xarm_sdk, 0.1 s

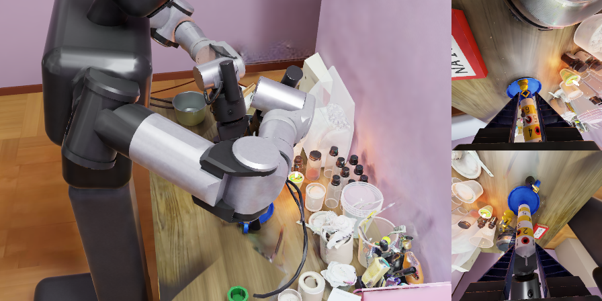R 307 -21 196, -10 36 -93, -96 -28 -1, 40. L 305 57 78, 18 -30 -93, 98 1 19, 35. Camera 104 -983 1110, 11 73 -67, 99 -14 0
right.set_servo_cartesian([307.0, -21.1, 196.2, -179.4, 22.0, -73.2])
right.set_gripper_position(328)
left.set_servo_cartesian([305.0, 57.1, 78.2, 168.6, 17.5, 87.2])
left.set_gripper_position(287)

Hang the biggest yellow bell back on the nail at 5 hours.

right.set_gripper_position(240)
left.set_servo_cartesian([306.0, 51.6, 72.1, 168.6, 17.4, 87.5])
left.set_gripper_position(295)
